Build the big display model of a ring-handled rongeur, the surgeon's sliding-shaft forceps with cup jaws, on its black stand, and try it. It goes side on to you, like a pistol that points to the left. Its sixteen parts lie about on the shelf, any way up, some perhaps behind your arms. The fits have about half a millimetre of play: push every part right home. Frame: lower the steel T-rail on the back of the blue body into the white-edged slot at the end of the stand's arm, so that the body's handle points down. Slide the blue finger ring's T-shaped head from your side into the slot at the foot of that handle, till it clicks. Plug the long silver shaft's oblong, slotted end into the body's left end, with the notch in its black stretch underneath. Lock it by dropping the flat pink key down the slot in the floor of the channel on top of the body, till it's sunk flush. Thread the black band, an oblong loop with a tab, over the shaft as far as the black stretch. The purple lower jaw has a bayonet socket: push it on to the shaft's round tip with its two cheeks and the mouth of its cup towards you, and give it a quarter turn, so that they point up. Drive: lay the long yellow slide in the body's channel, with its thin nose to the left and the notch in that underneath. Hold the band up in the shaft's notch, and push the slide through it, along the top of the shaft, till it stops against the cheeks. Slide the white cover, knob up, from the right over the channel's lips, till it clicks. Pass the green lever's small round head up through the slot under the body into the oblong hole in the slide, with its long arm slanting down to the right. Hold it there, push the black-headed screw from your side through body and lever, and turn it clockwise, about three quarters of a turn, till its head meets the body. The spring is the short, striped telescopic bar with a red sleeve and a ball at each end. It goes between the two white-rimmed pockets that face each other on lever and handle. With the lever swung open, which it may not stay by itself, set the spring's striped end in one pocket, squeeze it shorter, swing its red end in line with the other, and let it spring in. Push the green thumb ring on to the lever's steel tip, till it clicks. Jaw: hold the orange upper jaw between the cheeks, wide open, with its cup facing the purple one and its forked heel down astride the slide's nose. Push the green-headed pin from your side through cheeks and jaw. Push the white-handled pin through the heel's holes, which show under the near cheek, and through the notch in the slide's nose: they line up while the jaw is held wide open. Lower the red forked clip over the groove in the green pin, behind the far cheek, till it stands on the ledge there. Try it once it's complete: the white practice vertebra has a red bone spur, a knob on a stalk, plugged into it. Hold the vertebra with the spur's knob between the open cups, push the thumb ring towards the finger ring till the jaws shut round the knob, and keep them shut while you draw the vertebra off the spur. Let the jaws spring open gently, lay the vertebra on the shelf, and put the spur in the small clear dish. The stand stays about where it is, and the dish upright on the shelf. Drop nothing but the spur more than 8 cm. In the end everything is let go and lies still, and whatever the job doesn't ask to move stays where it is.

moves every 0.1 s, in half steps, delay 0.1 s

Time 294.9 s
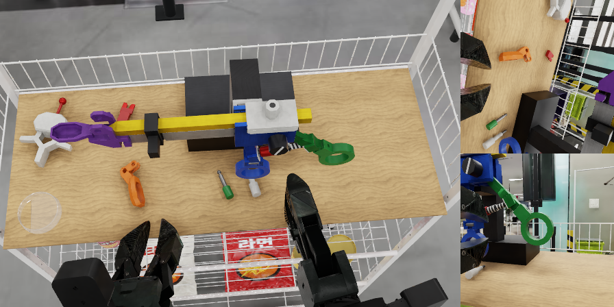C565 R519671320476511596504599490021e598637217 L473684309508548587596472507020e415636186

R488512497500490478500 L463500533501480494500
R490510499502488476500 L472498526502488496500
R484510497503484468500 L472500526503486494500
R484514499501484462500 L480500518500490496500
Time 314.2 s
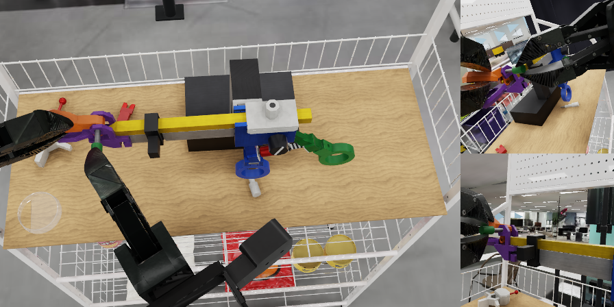C565 R460639314447504584508600500011e569638229 L453636323575535556453588508013e391602211

hold
R500500502500500504490
R500500504499500506490
R500500504499500510490
R500500504499500512490
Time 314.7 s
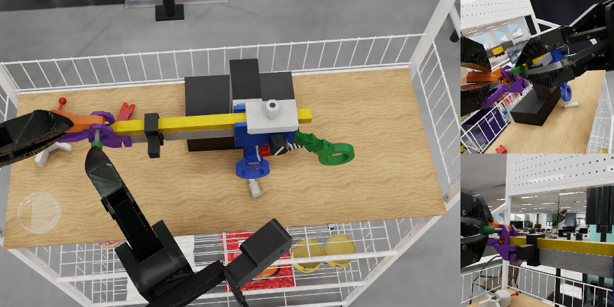C565 R460639315447503584505600500011e569638228 L453636323575535556453588508013e391602211

R500500502499500512490
R500500502499500512490
R500500502501500514490
R502500502501500514490e500500502
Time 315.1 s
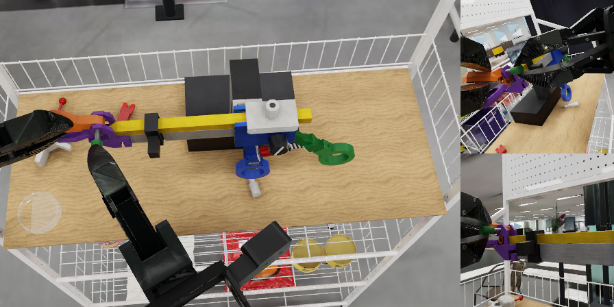C565 R460639315446498584496600499011e569639226 L453636323575535556453588508013e391602211

R502500502499500512490e501498506
R500500502499500510490
R500500500499500506490
hold
